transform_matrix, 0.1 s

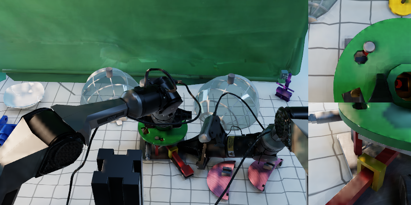R 422 -76 16, 28 90 -34, 96 -29 2, 0. L 443 -18 82, 52 2 -85, 6 -100 1, 40. Camera -228 -36 718, 76 5 -64, 6 -100 0
right matrix: 0.074 0.958 0.277 0.422 0.329 -0.286 0.900 -0.076 0.942 0.024 -0.336 0.016; gripper: 0.000
left matrix: 0.850 0.059 0.524 0.443 0.055 -0.998 0.024 -0.018 0.524 0.008 -0.851 0.082; gripper: 0.040

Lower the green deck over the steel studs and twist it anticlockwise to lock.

right matrix: 0.093 0.963 0.254 0.414 0.347 -0.270 0.898 -0.074 0.933 0.004 -0.359 0.006
left matrix: 0.843 0.138 0.520 0.443 0.122 -0.990 0.065 -0.017 0.524 0.008 -0.852 0.082; gripper: 0.030
